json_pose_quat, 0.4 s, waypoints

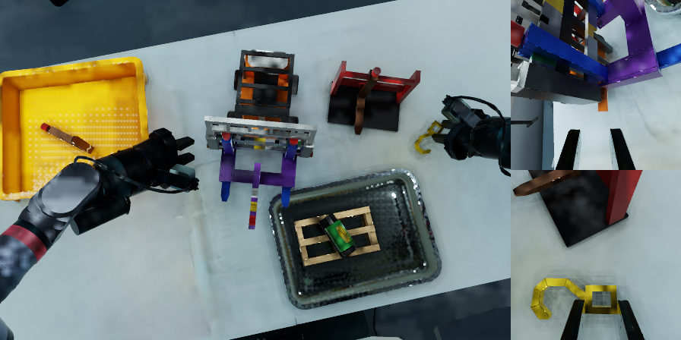R 374 -459 41, 44 37 -82, 66 -75 1, 31. L 420 121 128, 32 -77 -55, -70 21 -69, 27. Camera 172 24 992, 20 -4 -98, -19 -98 0
{"right": {"position": [0.374, -0.459, 0.041], "rotation": [0.101, -0.891, -0.338, -0.286], "gripper": 0.031}, "left": {"position": [0.420, 0.121, 0.128], "rotation": [0.047, 0.421, -0.775, 0.469], "gripper": 0.027}}

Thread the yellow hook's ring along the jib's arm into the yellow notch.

{"right": {"position": [0.364, -0.424, 0.081], "rotation": [0.040, -0.861, -0.381, -0.336], "gripper": 0.000}}
